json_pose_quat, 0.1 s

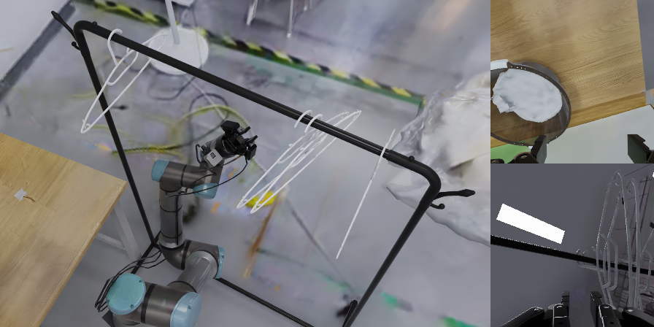R -32 -796 495, -54 1 84, -84 1 -54, 27. L 379 356 436, 48 2 -88, -1 100 1, 87. Camera -566 -134 1671, 34 -42 -84, -76 -65 1
{"right": {"position": [-0.032, -0.796, 0.495], "rotation": [0.683, -0.202, -0.198, 0.674], "gripper": 0.027}, "left": {"position": [0.379, 0.356, 0.436], "rotation": [0.247, -0.001, 0.969, 0.008], "gripper": 0.087}}

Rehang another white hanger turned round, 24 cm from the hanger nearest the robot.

{"right": {"position": [-0.137, -0.810, 0.506], "rotation": [0.684, -0.271, -0.243, 0.632]}, "left": {"gripper": 0.088}}
